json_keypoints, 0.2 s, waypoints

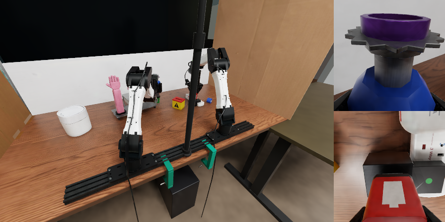R 399 -333 97, 0 0 -100, 2 -100 0, 40. L 538 -77 179, 82 -58 0, -58 -82 0, 54. Camera -386 284 528, 77 -37 -51, -43 -90 0
{"right": {"points": [398.3, -332.9, 216.7, 398.1, -303.5, 96.5, 399.2, -363.3, 96.8]}, "left": {"points": [440.4, -7.3, 179.1, 517.1, -106.8, 179.0, 559.8, -46.4, 179.0]}}

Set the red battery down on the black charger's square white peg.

{"right": {"points": [399.4, -332.3, 203.9, 399.7, -309.1, 83.8, 400.3, -355.8, 83.9]}, "left": {"points": [440.0, -7.5, 179.5, 520.5, -101.6, 179.0, 555.8, -51.4, 179.0]}}
